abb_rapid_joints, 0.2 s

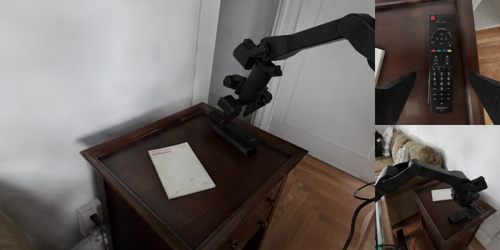R joints -15 141 115 -46 -3 -10, 529 -136 83, 31 -3 -95, -9 -100 0, 85. Camera 173 455 442, 59 -62 -51, -69 -72 7
MoveAbsJ [-15.4,141.4,115.4,-45.9,-3.2,-9.7], vmax, fine, tool0;
g_MoveTo 85.0;

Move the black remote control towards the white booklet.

MoveAbsJ [-15.4,142.7,115.2,-44.5,-3.2,-9.8], vmax, fine, tool0;
g_MoveTo 72.3;
